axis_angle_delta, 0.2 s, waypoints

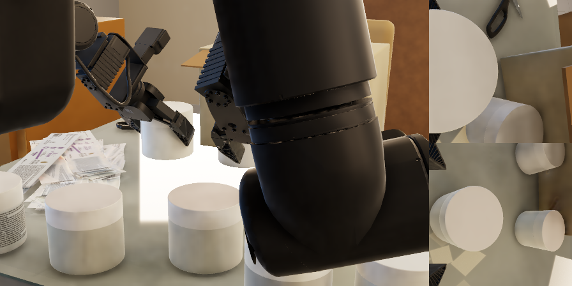R 434 -109 100, 69 2 -72, 2 -100 0, 108. L 619 190 52, 69 -11 -72, -16 -99 0, 99. Camera -359 -398 397, 85 43 -30, 45 -89 0

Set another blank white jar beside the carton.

right rotation: -0.97 0.15 -0.18 0.1; gripper: 10.8
left position: 1.0 -0.1 -0.9; rotation: -0.24 -0.86 0.46 0.1; gripper: 5.9
